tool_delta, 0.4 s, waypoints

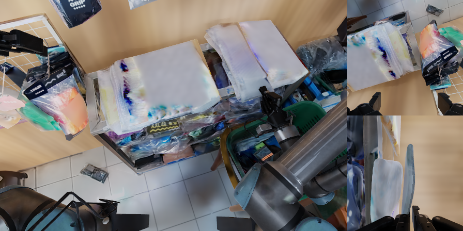R 325 714 445, -25 -1 97, 2 -100 0, 8. L -348 350 334, 4 88 48, -100 2 6, 88. Camera 776, -4 90 43, 100 4 0

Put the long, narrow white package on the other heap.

R640493493501497503492
